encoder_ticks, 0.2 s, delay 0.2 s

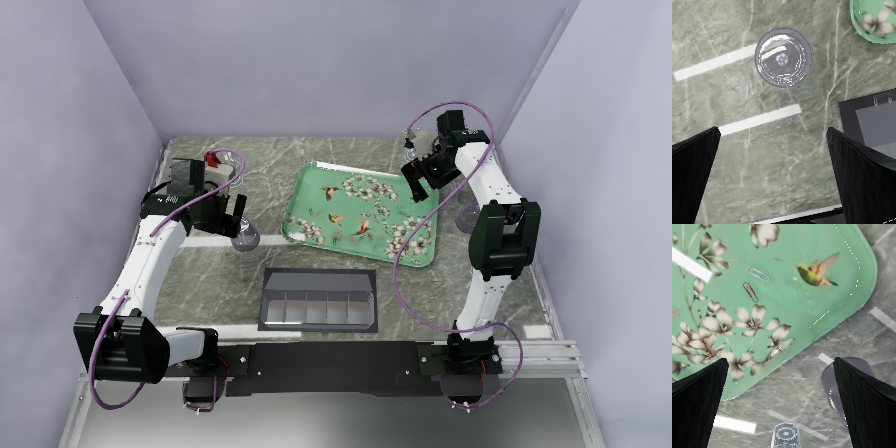R joints 3 112 100 -57 -13 -31, 428 -260 128, 33 24 -91, 60 -80 1, 86. L joints -4 71 64 -48 7 11, 292 276 172, 55 -14 -82, -29 -96 -3, 86. Camera -178 6 948, 52 -1 -86, -1 -100 1
2082,3320,3187,1396,1902,1694,86,1998,2856,2773,1498,2124,2177,86

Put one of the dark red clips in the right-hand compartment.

2150,3386,3191,1418,1867,1589,86,2003,2853,2761,1502,2136,2180,86
